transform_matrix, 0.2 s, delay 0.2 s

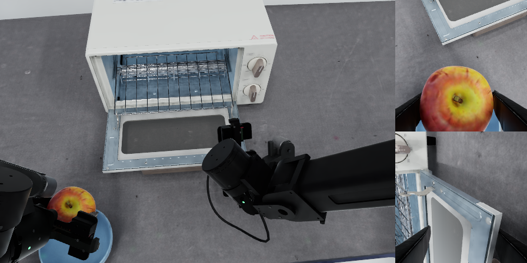R 300 -60 49, 80 4 -59, -59 -4 -81, 63. L 170 210 129, 57 -27 -78, -43 -90 -1, 68. Camera -38 38 605, 57 -6 -82, -11 -99 0
right matrix: 0.059 -0.591 0.804 0.300 -0.998 -0.042 0.043 -0.060 0.008 -0.805 -0.593 0.049; gripper: 0.063
left matrix: 0.697 -0.433 0.571 0.170 -0.343 -0.901 -0.265 0.210 0.630 -0.011 -0.777 0.129; gripper: 0.068

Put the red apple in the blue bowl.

right matrix: 0.059 -0.592 0.804 0.300 -0.998 -0.042 0.043 -0.061 0.008 -0.805 -0.594 0.049
left matrix: 0.685 -0.476 0.551 0.143 -0.375 -0.879 -0.293 0.223 0.624 -0.006 -0.781 0.101; gripper: 0.028
